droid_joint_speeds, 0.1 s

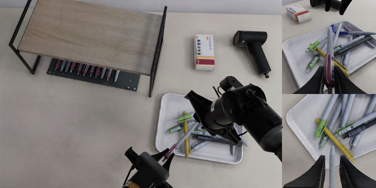R joints 24 96 -66 6 56 63, 300 -149 149, 14 16 -98, -64 -74 -21, 19. L joints -76 111 -37 -44 -49 14, 215 -63 108, 70 -58 -40, -64 -77 -2, 12. Camera 81 0 877, 37 2 -93, 5 -100 0

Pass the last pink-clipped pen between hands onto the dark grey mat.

[-0.29, 0.19, -0.03, -0.05, 0.01, -0.80, 0.80, 0.10, 0.01, 0.35, -0.56, -0.24, -0.19, 1.00]
